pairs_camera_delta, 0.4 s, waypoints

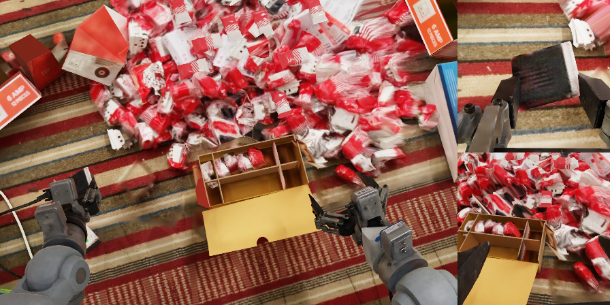R 196 58 1123, -35 -56 75, 91 -40 12, 101. L -309 67 1252, -8 -46 88, 97 -23 -3, 47. Camera 1328, 0 -26 -97

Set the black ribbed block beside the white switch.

L: position x=-31 y=+30 z=+38 rotation rx=-0.4 ry=-0.5 rz=-0.1 grip=-45
